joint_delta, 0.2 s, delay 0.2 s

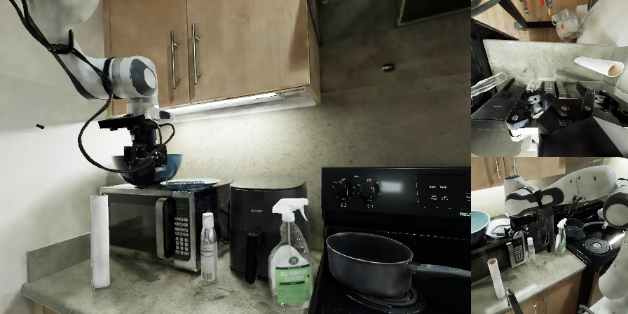R joints -12 0 33 -111 0 112 25, 527 208 331, 1 0 -100, 3 100 0, 79. Camera 6 -292 391, 93 38 0, 38 -92 -3

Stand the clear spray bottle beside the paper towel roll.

R425423412411546532604499
